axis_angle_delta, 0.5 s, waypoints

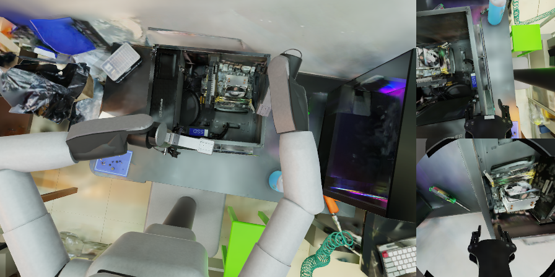R 664 -254 176, 34 -2 -94, 15 99 3, 49. L 361 23 186, 0 -18 -98, -100 5 0, 70. Camera 338 -84 1028, 6 1 -100, 16 -99 0

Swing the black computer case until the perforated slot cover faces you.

right position: 0.0 0.1 -0.3; rotation: -0.05 0.71 -0.70 0.2; gripper: 4.9
left position: 0.0 0.1 -0.9; rotation: -0.72 0.67 0.19 0.7; gripper: 7.0
